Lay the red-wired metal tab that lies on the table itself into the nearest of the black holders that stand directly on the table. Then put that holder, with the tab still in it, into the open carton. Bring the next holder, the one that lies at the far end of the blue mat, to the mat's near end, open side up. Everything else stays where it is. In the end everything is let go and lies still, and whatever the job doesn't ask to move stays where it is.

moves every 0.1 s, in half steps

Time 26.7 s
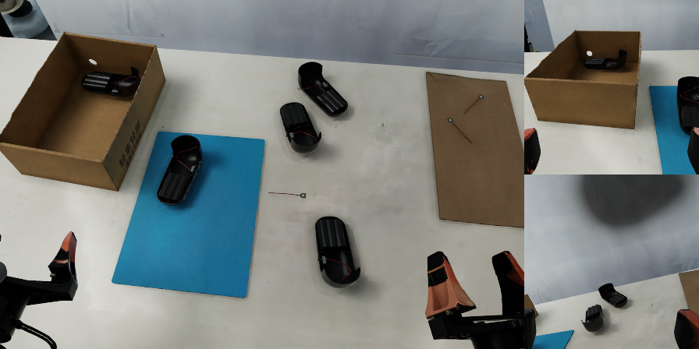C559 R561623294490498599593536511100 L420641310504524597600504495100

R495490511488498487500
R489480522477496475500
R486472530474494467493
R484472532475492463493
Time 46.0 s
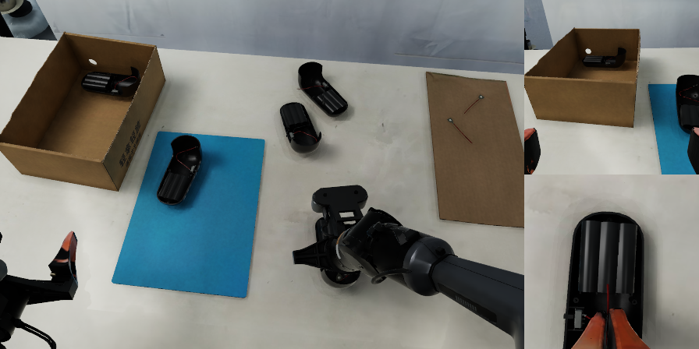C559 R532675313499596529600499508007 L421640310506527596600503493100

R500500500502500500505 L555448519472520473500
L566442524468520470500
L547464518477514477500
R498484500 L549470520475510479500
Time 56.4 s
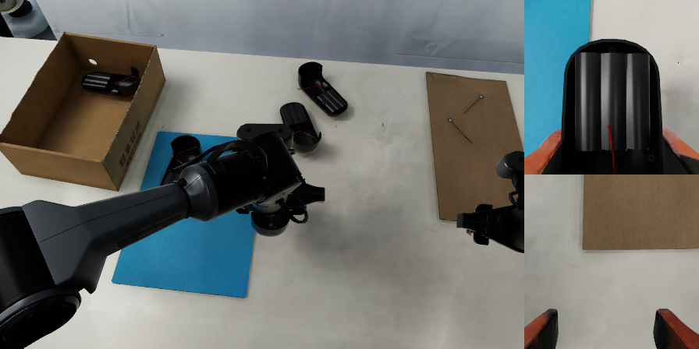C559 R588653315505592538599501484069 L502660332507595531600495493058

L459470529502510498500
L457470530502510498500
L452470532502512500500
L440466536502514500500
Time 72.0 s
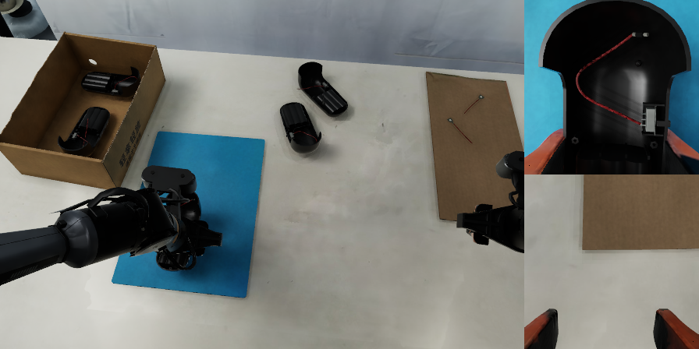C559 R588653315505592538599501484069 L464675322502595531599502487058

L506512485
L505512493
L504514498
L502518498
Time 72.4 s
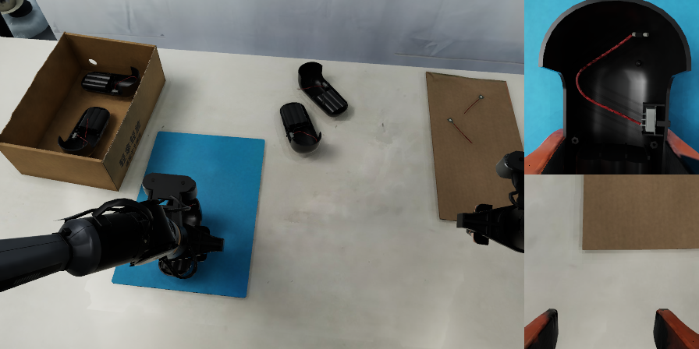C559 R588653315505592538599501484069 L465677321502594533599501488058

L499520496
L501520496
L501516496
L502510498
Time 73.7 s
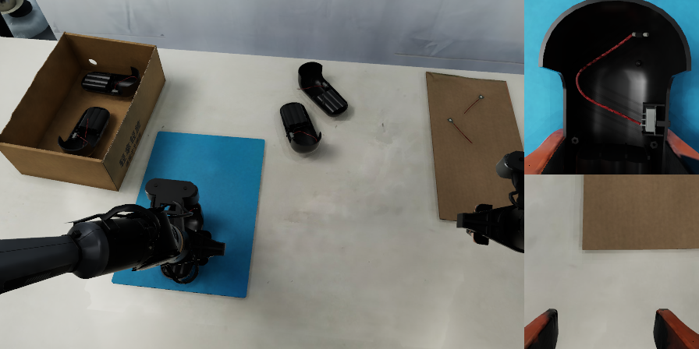C559 R588653315505592538599501484069 L465680320502594533599502488062

L498500500500500500522
L498500500500500500513
hold
hold
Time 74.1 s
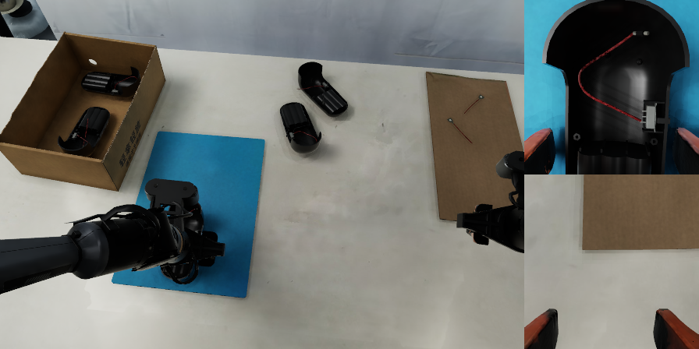C559 R588653315505592538599501484069 L465680320502594533599502488079

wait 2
L499452496500500500510
L499406490500500500510
L496372472500500500515
L496364452498500500511
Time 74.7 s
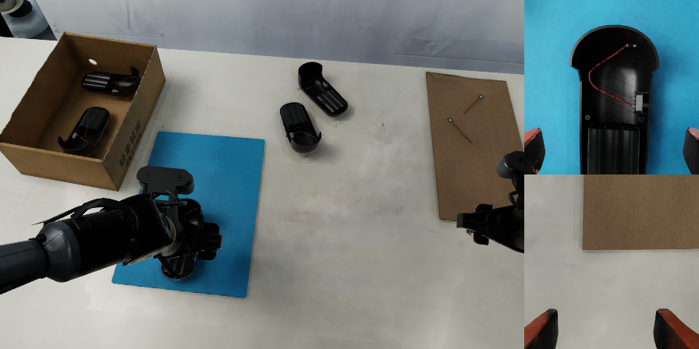C559 R588653315505592538599501484069 L465666318503594534599501488096

L497410460498500500506
L497454476
L501484490
L505490495
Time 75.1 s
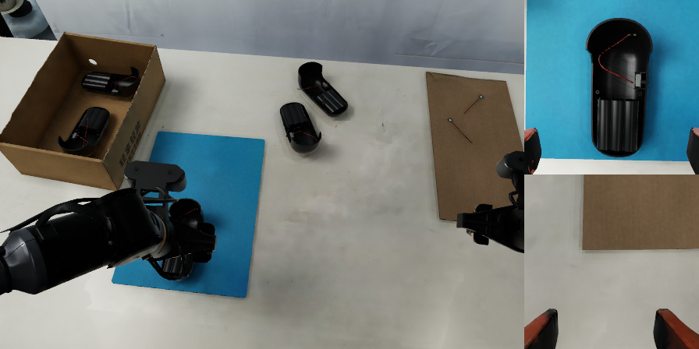C559 R588653315505592538599501484069 L463659314501594533599503488099

L506490497
L506490497
L506490497
L504494498
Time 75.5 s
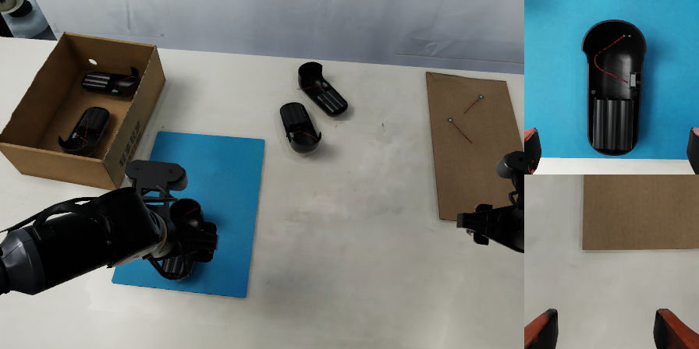C559 R588653315505592538599501484069 L464657314503594533599501488099

hold
hold
hold
hold
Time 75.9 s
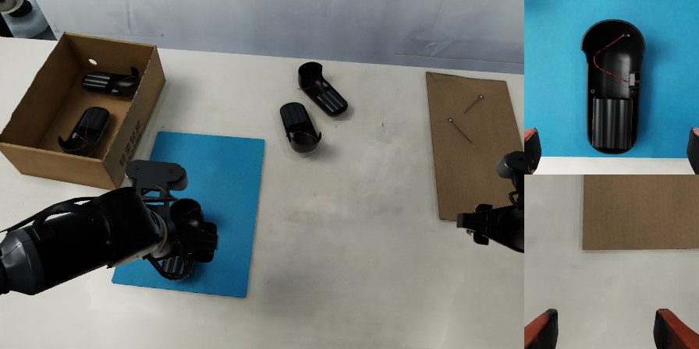C559 R588653315505592538599501484069 L464657314503594533599501488099

hold
hold
hold
hold
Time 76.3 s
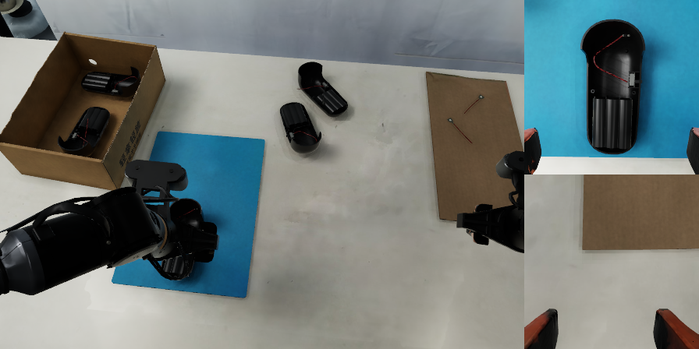C559 R588653315505592538599501484069 L464657314503594533599501488099

hold
hold
hold
hold
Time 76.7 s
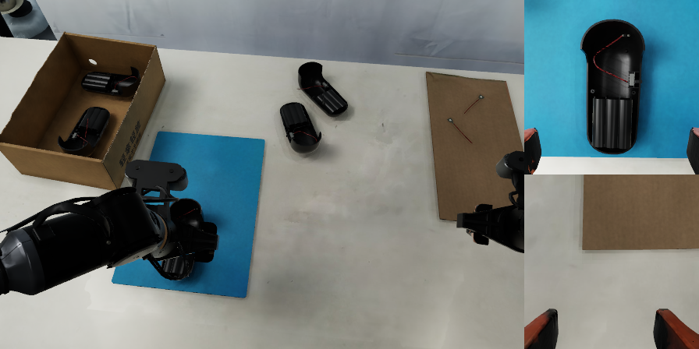C559 R588653315505592538599501484069 L464657314503594533599501488099

done
